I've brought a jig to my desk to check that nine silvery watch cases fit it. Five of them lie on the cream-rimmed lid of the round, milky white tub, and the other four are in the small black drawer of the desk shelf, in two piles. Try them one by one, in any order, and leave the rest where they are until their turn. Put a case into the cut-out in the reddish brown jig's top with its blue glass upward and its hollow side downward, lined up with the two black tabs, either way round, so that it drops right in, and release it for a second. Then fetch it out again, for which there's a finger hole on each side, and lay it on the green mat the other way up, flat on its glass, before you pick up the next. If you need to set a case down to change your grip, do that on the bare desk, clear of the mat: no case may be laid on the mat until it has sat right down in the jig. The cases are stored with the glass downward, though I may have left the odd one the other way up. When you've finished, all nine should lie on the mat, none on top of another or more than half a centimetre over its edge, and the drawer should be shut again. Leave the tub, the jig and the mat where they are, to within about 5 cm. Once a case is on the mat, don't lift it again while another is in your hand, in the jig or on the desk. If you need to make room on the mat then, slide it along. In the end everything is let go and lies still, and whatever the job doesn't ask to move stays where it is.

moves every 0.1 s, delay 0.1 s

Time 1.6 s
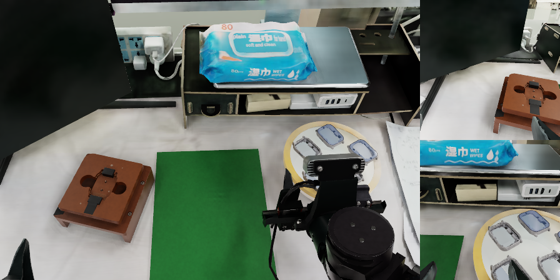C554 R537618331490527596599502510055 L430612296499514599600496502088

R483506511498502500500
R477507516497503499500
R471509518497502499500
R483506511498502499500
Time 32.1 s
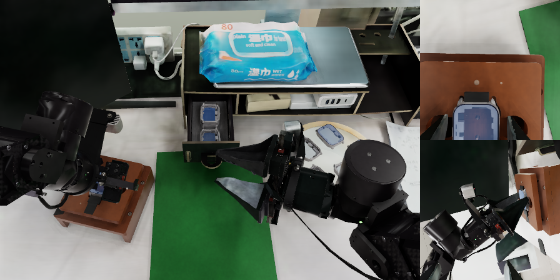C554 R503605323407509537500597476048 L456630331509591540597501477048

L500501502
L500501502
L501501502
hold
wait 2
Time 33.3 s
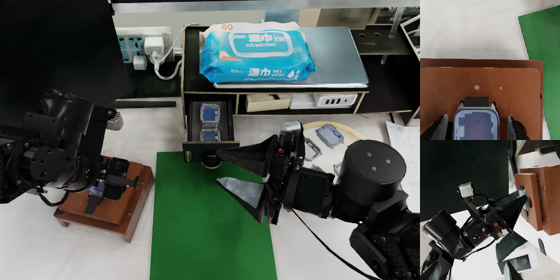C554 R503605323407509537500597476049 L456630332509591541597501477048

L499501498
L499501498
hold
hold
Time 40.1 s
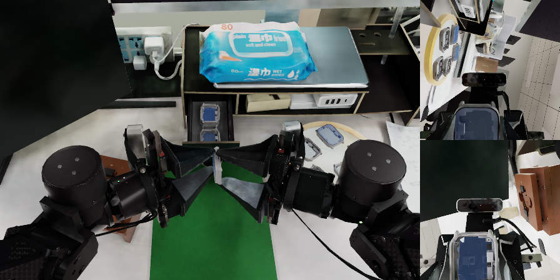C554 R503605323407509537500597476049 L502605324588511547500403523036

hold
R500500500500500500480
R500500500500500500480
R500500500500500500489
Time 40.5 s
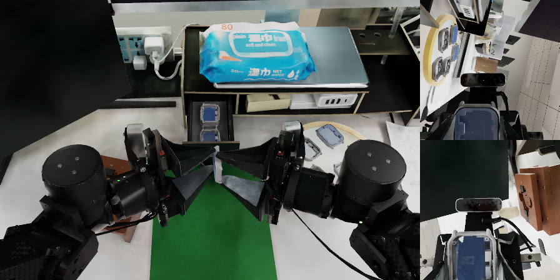C554 R503605323407509537500597476038 L502605325588511547500403523036

R499501500500500500492
R499501500500500500492
R500500500500500500493
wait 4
L498500500500500500514
L497501501499500500513
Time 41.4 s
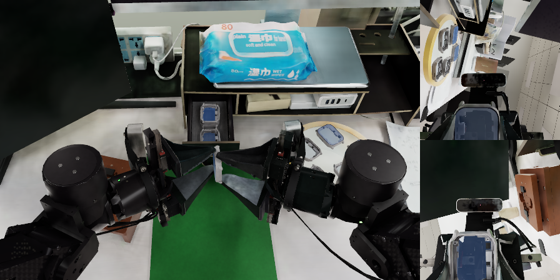C554 R503605323407509537500597477037 L502605325588511547500403523038

R507502499500500497490 L493501500499500500509
R514503497501499494490 L491500498
R517513490501499487490 L491500496
R516522483502498481490 L493500495
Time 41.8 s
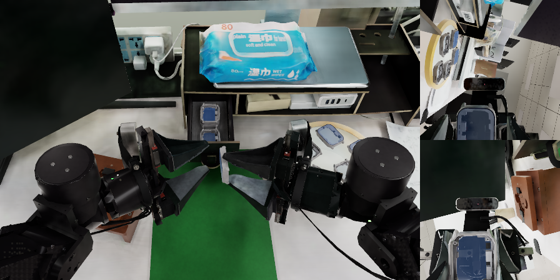C554 R506605322408513537505597478037 L499604326587511548499403523048

R513530480502497478490 L494501494500503500500
R510533479502498477490 L495500493
R508535480502498477490 L496500493
R506535480502498478490 L496499493
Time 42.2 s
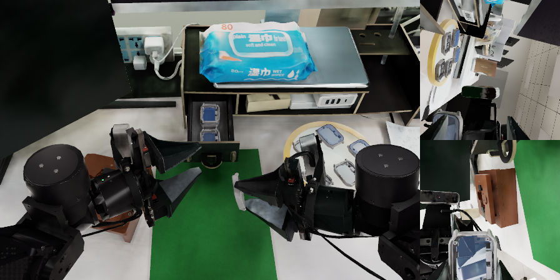C554 R511615315413535535530593482037 L497604325587510547499403524048

R506534483502498478490 L495500493
R506532485503498477490 L495499492500503500500
R505528488503498477490 L496500492
R504524490503498478490 L496500492
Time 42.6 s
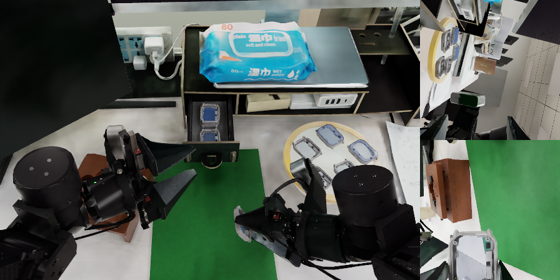C554 R513627308425557533556582487037 L495604323588510547499403523048

R504520493503499478490 L496501492
R505521494502499477490 L495500493
R505518495502499477490 L495500493
R506517496502499477490 L496500492500503500500
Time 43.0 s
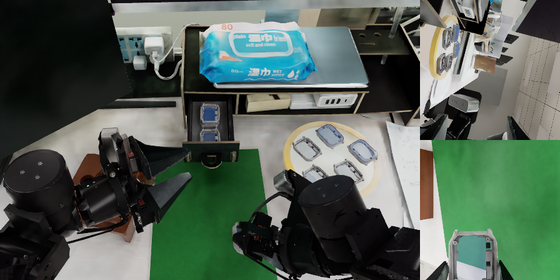C554 R513634305441573535576565493037 L493603322588510546499403523048

R506515497502499477490 L496501492500503500500
R506514498502499477490 L496501492
R506512498502498477490 L496499493
R507511498502499477490 L496500492
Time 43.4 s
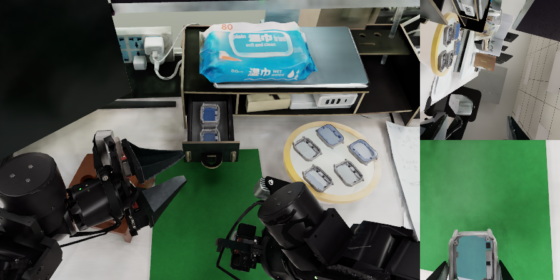C554 R514639304462585536591542497037 L491603320589509545498403523048

R508510498502499476490 L495501492500503500500
R508510499502499476490 L496501492500503500500
R509509499503499477490 L496500493
R509509499503499477490 L496500492
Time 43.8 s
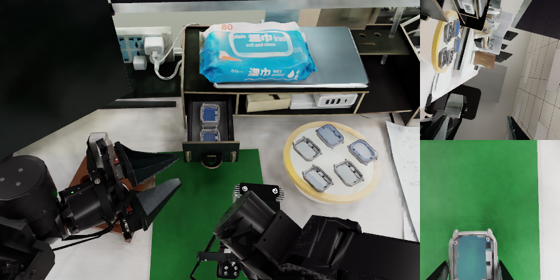C554 R514642304484591539599516502037 L489603319589509544498403523048

R508508500502500484490 L495500493
R508508500501501492490 L495501493499503501500
R507507500500501497490 L497501494
R506507501 L500502495
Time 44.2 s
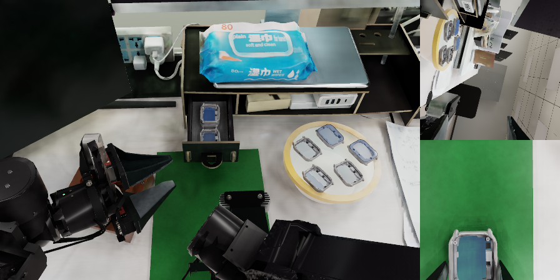C554 R515645303497591541600501504037 L487602317589509544498403523048

R505505501 L501501496
R504503500 L501501496
R504502500 L501501496
R504502500 L501501496
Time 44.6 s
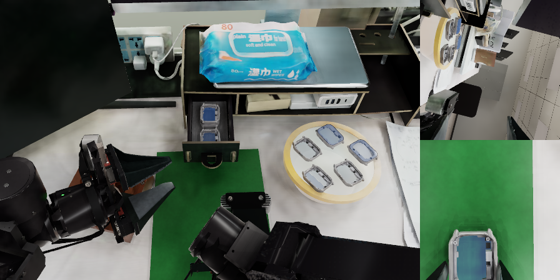C554 R515646304497591541600502504037 L487602317590510543499403524048

R504502500 L500501497
R504501500
R504501500
R503500500
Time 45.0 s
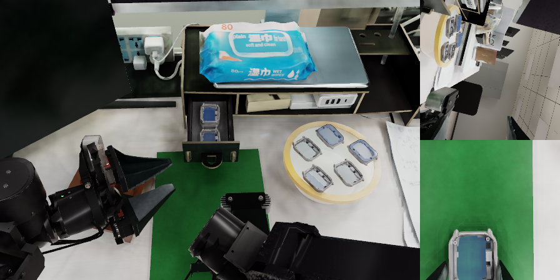C554 R515647304498591541600501503037 L487602316590510542499403524048

R502500500500500498514
R501500500500500499507
hold
hold
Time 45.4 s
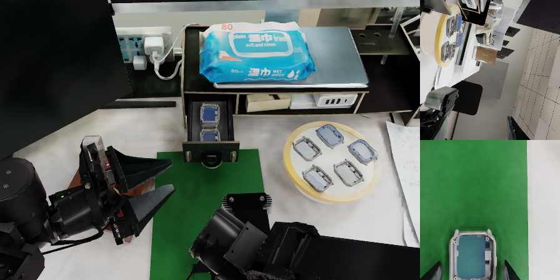C554 R516647304499591541600499503044 L487602316590510542499403524048

hold
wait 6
R500489501 L498500500
R500478502501500500500 L496500500
R498471511502500500500 L495500501
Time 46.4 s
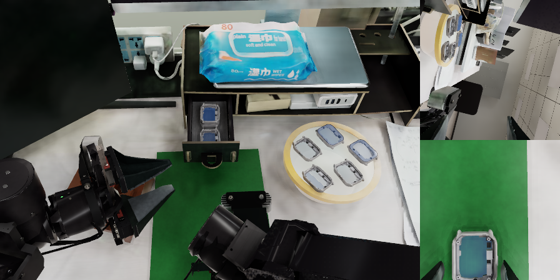C554 R516644304499591541600500503043 L487602316590510542499403524048

R497471520502501499500 L496500500
R499475522 L496500500
R499482524501500498500 L496500500
R498485527501500498500 L496500500
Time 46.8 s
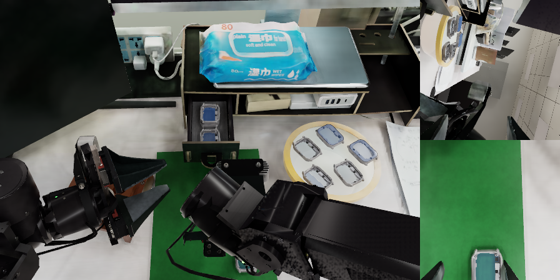C554 R513633312499589545600501502043 L485602316590510542499403524048

R496485529 L496501500
R495485531502500499500 L496500500
R495487532 L496500500
R495488531501500499500 L497500500
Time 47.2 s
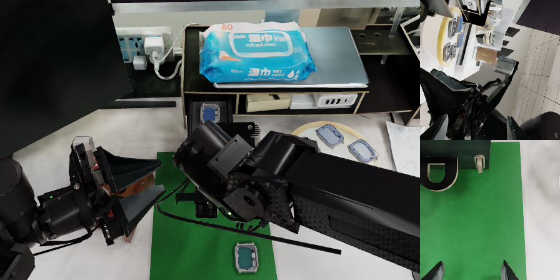C554 R510627324499588547600500501043 L484602316590510542499403524048

R496489531501500499500 L496500500
R495491532 L496500500
R494491532501500499500 L496500500
R494493532 L496500500
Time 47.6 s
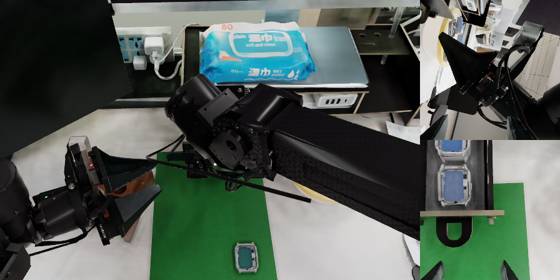C554 R507622338500587550600500500043 L482602316590510542499403524048

R494493533501500499500 L496500500
R494494532 L496500500
R495496531501500499500 L497501500
R495499528 L497500500
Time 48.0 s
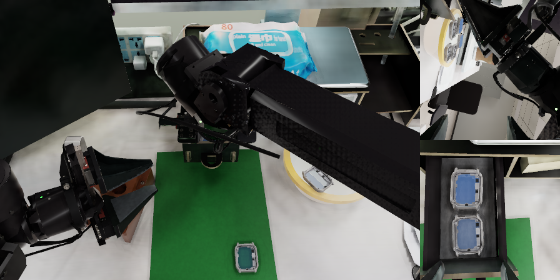C554 R504619352500585552600500499043 L481602316590510542499403524048

R496500524500500500500 L497500500
R498500518500500500500 L497500501
R499500512
R498503509
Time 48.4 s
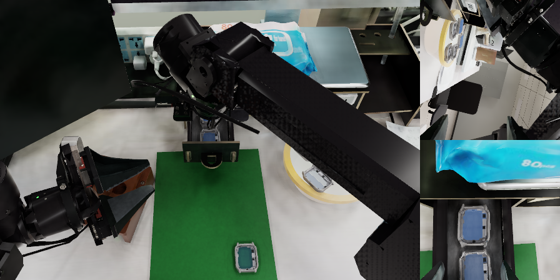C554 R502618361501584553600500499043 L480602316590510542499403524048

R498506507500499500500
R499507506
R498504507
R498503508
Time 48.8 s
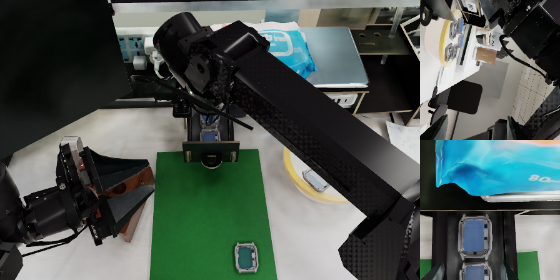C554 R502620364501584554600499499043 L480602316590510542499403524048

R499504507500500500500
R499505505
R499504503
R500502501
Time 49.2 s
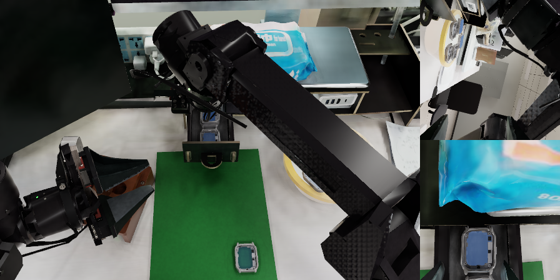C554 R501621367501584555600500499043 L480602316590510542499403524048

hold
hold
hold
hold
